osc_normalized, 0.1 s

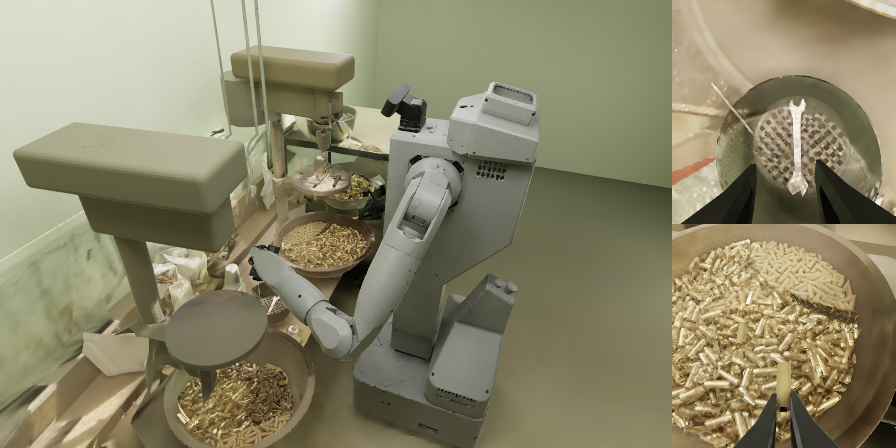R 326 -248 245, 76 23 -61, 27 -96 -3, 9. L 550 163 157, 18 -43 -89, -98 -15 -13, 38. Camera -145 1185 1240, 31 -76 -56, -93 -38 0

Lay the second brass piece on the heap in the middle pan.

[0.039, 0.026, -0.038, -0.009, -0.003, -0.003, 1.00, 0.000, 0.000, 0.000, 0.000, 0.000, 0.000, 0.16]
